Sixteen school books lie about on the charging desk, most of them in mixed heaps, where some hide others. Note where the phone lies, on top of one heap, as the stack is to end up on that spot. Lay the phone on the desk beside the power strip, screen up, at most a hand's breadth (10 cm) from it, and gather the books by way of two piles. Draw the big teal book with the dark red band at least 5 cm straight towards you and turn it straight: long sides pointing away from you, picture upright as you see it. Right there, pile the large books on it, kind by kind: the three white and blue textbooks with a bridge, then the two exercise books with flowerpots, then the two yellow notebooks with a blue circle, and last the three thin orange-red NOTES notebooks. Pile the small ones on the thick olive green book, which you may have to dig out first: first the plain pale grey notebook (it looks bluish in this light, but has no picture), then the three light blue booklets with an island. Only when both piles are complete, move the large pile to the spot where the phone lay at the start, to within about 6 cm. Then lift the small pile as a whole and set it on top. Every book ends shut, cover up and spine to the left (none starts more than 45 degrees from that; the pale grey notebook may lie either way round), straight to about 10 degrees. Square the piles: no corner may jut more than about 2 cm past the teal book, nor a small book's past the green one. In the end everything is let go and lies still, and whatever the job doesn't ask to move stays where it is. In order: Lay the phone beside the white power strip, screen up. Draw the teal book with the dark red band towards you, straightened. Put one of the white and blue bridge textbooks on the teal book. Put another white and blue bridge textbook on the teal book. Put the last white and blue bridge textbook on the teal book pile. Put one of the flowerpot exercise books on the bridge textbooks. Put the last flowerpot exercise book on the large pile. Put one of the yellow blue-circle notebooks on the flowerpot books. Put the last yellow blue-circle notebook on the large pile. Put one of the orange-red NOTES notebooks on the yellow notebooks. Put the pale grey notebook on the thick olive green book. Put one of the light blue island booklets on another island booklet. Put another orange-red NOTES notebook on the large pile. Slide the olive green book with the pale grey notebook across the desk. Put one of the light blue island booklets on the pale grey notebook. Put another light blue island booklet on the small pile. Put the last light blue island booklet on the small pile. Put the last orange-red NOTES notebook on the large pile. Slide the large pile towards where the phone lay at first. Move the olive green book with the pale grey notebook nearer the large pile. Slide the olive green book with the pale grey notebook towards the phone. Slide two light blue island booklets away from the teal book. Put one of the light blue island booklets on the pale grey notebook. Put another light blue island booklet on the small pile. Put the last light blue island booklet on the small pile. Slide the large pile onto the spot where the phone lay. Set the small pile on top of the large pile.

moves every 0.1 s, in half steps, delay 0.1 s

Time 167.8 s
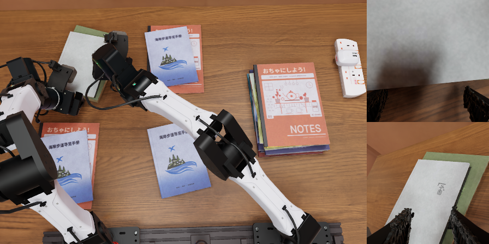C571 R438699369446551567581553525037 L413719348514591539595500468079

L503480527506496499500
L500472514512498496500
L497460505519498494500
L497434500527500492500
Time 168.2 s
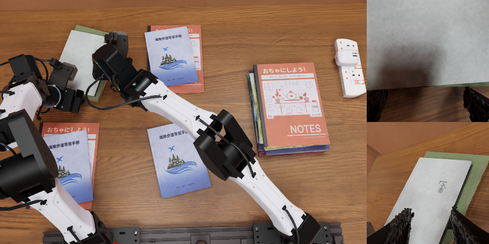C571 R438699369446551567581553525037 L413718348513590541595500469079

L501408498532502489500
L496384502529500491500
L497378508520500492500
L501396506513502495500
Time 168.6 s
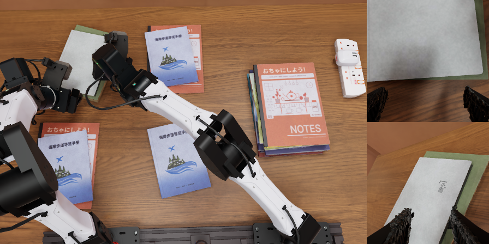C571 R438699369446551567581553525037 L414709346517587547595498469079

L493402517516500499500
L490420517514500500500
L488436516513500502500
L490448515513498502500
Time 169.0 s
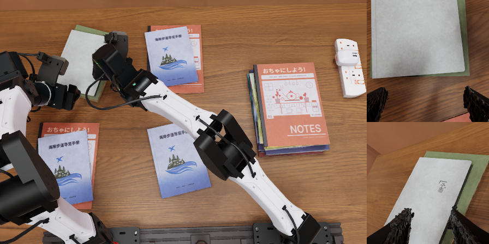C571 R438699369446551567581553525037 L415702346518586548595498468079

L491452513512498501500
L490452510512498501500
L489452512512498501500
L490458510512498501500
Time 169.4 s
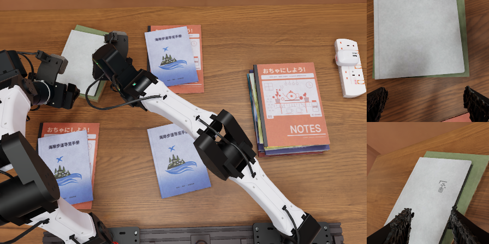C571 R438699369446551567581553525037 L414699347517584551595499469079

L494472508507500500500
L499490502
hold
hold
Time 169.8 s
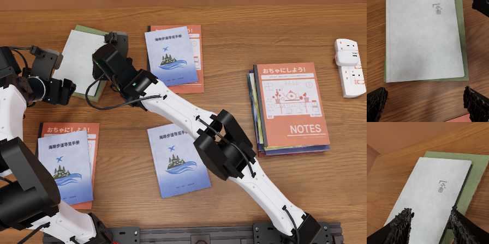C571 R438699369446551567581553525037 L413696348517583553595500469079

hold
hold
R496500475500500500504 L495506479500500500462
R492502453 L489508460500500500462
R487500418493496495500 L485514428503494492482
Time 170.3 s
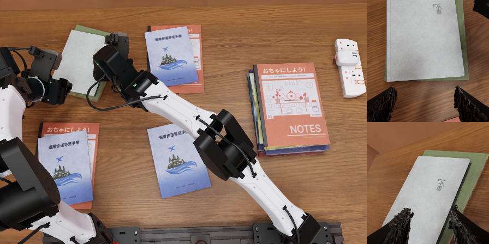C571 R439701368447553566582552524040 L412695346517583553595500470042

R475492387487490494500 L484520408506490485500
R467484366484484491500 L483524395511488478500
R469488360480482491500 L486524392514486473500
R472496360478482489500 L491522391515486472500
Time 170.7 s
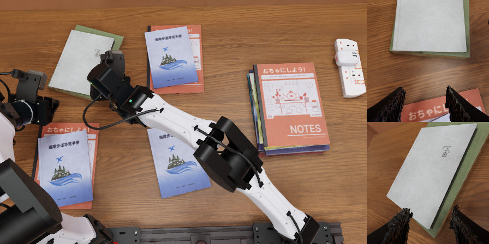C571 R437701348446562557583549526040 L406697330518579559598493480042

R473504361474480489500 L495520393516486470500
R473506358474480489500 L495518396519488469500
R471506357473480490500 L495520396519488469500
R472502356473480490500 L498520396519490469500
